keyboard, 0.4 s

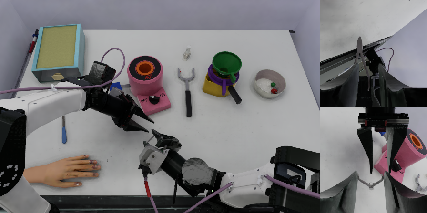R -27 614 255, -73 6 68, 53 -57 63, 37. L -38 633 309, 73 69 0, 53 -56 64, 27. Camera 727, 0 86 51, 100 -1 0

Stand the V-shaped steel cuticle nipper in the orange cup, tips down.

R> x37
